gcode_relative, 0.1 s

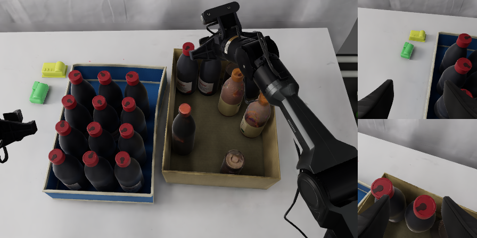R 527 -103 250, 72 24 -65, 33 -94 2, 53. L 295 335 302, 76 10 -65, 12 -99 0, 54. Camera -3 0 865, 46 -2 -89, -2 -100 1

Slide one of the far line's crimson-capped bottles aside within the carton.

T1 G91 G1 X1.2 Y-2.6 Z-0.7 A-0.2 B0.0 C-0.1 S54.4
T2 G91 G1 X0.0 Y0.0 Z0.0 A0.0 B0.0 C0.0 S54.5
